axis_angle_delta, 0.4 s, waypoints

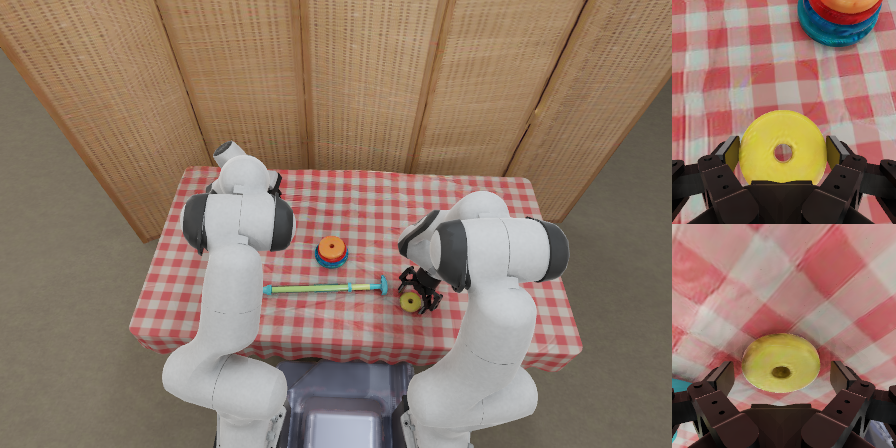R 347 -205 16, -29 32 -90, -76 -65 1, 85. L 621 251 76, -6 -42 -91, -99 13 1, 75. Camera -182 23 1198, 57 2 -82, 5 -100 1

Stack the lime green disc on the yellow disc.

right position: 0.2 0.1 0.3; rotation: 0.03 -0.92 -0.38 0.7; gripper: 4.9
left position: -5.1 -9.1 1.7; rotation: 0.04 -0.03 -1.00 5.3; gripper: 5.9
